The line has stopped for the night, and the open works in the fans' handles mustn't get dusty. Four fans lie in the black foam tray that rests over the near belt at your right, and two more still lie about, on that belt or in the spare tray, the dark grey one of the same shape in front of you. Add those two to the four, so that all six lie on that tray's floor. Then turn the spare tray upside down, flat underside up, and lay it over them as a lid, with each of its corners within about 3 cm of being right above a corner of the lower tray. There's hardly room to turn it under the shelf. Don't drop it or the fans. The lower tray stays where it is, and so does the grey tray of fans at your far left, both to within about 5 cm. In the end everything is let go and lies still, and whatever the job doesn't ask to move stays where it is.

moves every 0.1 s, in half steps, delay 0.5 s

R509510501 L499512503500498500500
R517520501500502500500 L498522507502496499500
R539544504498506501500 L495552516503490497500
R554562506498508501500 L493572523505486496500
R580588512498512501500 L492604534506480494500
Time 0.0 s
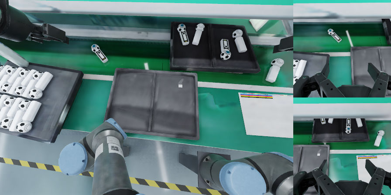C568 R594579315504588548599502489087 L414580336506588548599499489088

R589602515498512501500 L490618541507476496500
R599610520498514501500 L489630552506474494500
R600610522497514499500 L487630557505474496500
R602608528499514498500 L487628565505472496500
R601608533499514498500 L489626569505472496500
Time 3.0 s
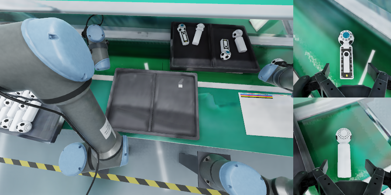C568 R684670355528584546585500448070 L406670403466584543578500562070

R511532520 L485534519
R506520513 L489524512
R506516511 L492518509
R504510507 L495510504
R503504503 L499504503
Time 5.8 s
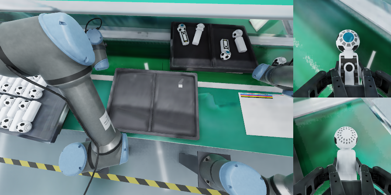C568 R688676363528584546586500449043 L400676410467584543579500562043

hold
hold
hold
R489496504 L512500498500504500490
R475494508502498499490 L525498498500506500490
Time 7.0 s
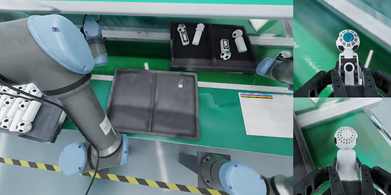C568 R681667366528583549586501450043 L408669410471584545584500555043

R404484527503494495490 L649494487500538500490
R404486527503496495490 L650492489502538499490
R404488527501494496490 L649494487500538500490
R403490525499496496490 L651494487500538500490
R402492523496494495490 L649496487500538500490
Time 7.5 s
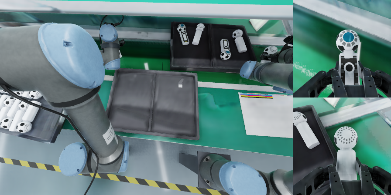C568 R659663372527580554589501454043 L441668407484584552596500529043

R402494523496496493490 L649498487500538500490
R402494523493494492490 L649498487500540500490
R402498523493496492490 L649498487500540500490
R402500523492496494490 L649496487500538500490
R411500525494496496490 L649498487500538500490
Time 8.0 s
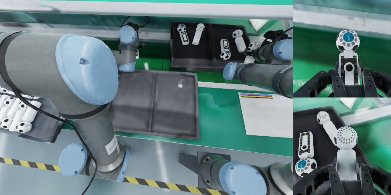C568 R637661378528578555590498457043 L475666405501584554600499500043

R419498522495496497490 L649496485500538500490
R440500517 L649498485500538500490
R454502513498498501490 L651496485500538500490
R479500507 L647498486500538500490
R490502501 L644498485500538500490
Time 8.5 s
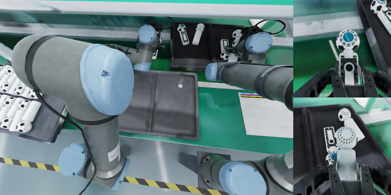C568 R615660384530580552591491460043 L509665402517584552595499470043

L618510489500530500490
L594520491500524500490
L549542495498512501490
L524552496498506501490
L504550499
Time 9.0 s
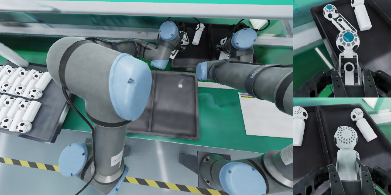C568 R606660387530580552592490462043 L542664399532584545582499442043

L503538501
L502526499
L499524498
L499512498
L499508498
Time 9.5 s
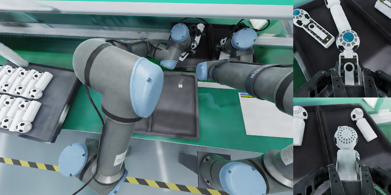C568 R606660387530580552592490462043 L554672398536584540575499434043

hold
hold
L500502500500500500518
L500502500500500500518
L500502500500500500518
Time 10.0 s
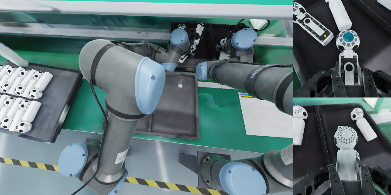C568 R606660387530580551592490462043 L555676398536584540575499434043

L500502500500500500511
hold
hold
hold
hold
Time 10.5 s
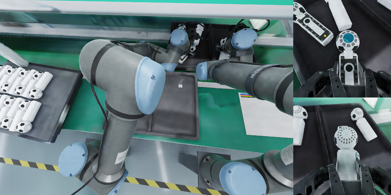C568 R606660387530580551592490462043 L555676398536584540575499434061

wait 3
L496488495
L490478489
L477452474
L467434462
L448444437498492501500
L434464418495484504500
L418490396491476505500
L415498387491474505500
L411508382491472505500
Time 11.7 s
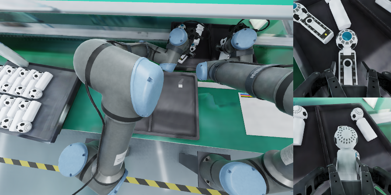C568 R606660387530580551592490462043 L551670393536584540575499434061

L412506383491472505500
R489502504 L412506383491472505500
R475504508498498501490 L411506382490472503500
R444508516496496501490 L411508382491470505500
R424510525495496504490 L411506382491472505500
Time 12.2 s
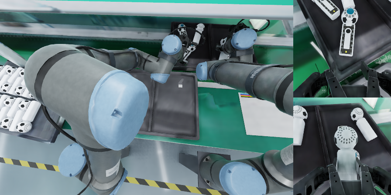C568 R606660387530580551592490462043 L534668371526588540585498448061

R402516530497496509490 L411508382489472506500
R399518533498496513490 L411508382489472504500
R404528529498496513490 L422508397490474503500
R416534527499496511490 L433506410493478504500
R451548516500498506490 L455504439495486504500
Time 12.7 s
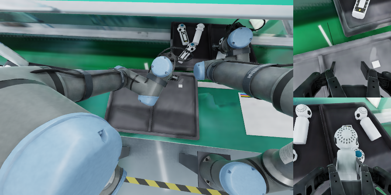C568 R598661389528582551593490464043 L513670344514592538595499469061

R474556511 L469502457497490503500
R495552504 L486500483
R496544501 L494498494
R500530500
R500524500
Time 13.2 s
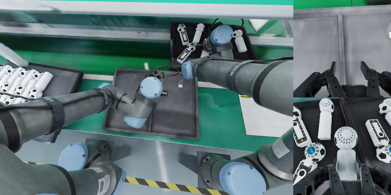C568 R578667395519584550594498467043 L497672321504594533599500487061

R500514500
R500508500
hold
hold
hold
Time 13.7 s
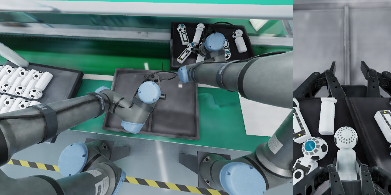C568 R578676395519584551594499467043 L495672319503595532599501489061

hold
hold
R500500500501500502515 L500500500500500500488
R500500500501500502515 L500500500500500500488
R500500500500500500515 L500500500500500500489
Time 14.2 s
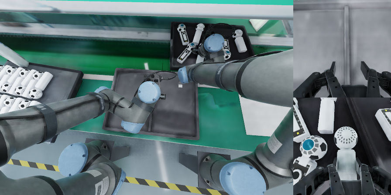C568 R578677395519584550594499467043 L495672319503595532599501489061

R500500500500500500510
hold
hold
hold
hold
hold
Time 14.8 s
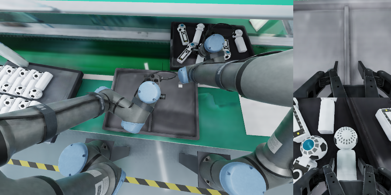C568 R578677395519584551594499467058 L495672319503595532599501489048

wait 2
R498488494 L500514500
R496478487 L500526500
R487452466499498498500 L500540500
R482434451499496498500 L499542498499500498500
R469430418497484497500 L499534498
R459440393497472497500 L499526498
R449456369494460496500 L499516498
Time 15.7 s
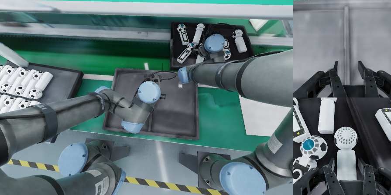C568 R577675394518584551594499467058 L495674319503594533599500489048

R448460365496458493500 L499516498
R444456367493454492500 L499508498
R444448371491452492500 L499506498
R442430380487448494500
R442418386486448494500
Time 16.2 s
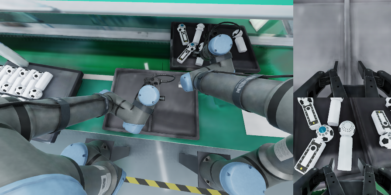C568 R570663375513585551598496481058 L495680319504594532599500489048

R440400400483446493500
R441394408481446494500
R442380424479446494500
R444376430477446495500
R447366441472448498500
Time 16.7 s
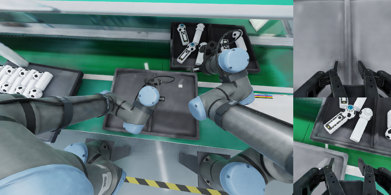C568 R558650346499589546598491520058 L495681319504595532599500489048

R451364446468450500500
R457358459463456503500
R462358466461458502500
R467354477457462503500
R471354482455464504500
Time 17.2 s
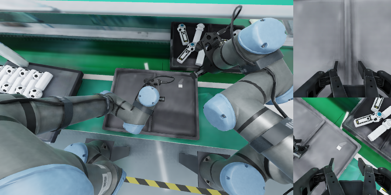C568 R545624328487596526580494560058 L495681319504595532599500489048

R479370492458472505500
R482386497462478506500
R489424499473486502500
R492446501482490502500
R497478499492496501500
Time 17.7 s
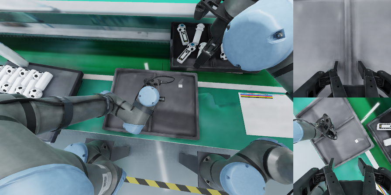C568 R537594321482598493559516579058 L495681319504595532599500489048

R498488501
hold
hold
hold
L500500500500500500460
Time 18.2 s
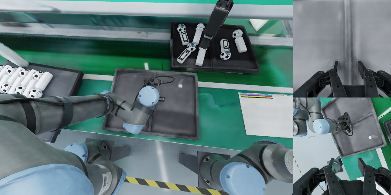C568 R533574321482593468547537580058 L495681319504595532599500489048

L500500500500500500460
L500500500500500500460
L500500500500500500471
L502500499500502500485
L502500499500502500485
L502500499500500500485
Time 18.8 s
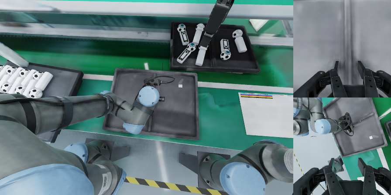C568 R533573321482593467546538580058 L495681319504595532599500489030

hold
hold
hold
hold
L500488500
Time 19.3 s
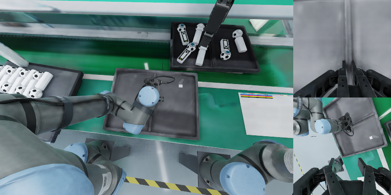C568 R533573321482593467546538580058 L495681319504595532599500488015

L500476500502502499490
L510442497514504498490
L517418494525506498490
L529396484541512495490
L536390480550516492490
L544394473557518488490
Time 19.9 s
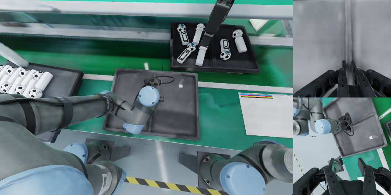C568 R533573321482593467546538580058 L495680319504595532599500488015

L544402475557518488490
L546414473555518487490
L545420471554520485490
L545430469551518483490
L543436469551518483490
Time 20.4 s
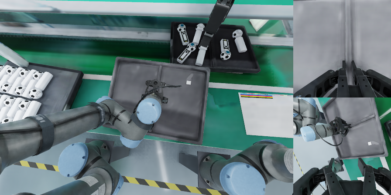C568 R533573321482593467546538580058 L501659315513580559598500479015

L541446472549518482490
L541450472548518480490
L539456473546518479490
L539460473543518478490
L529472478532514483490
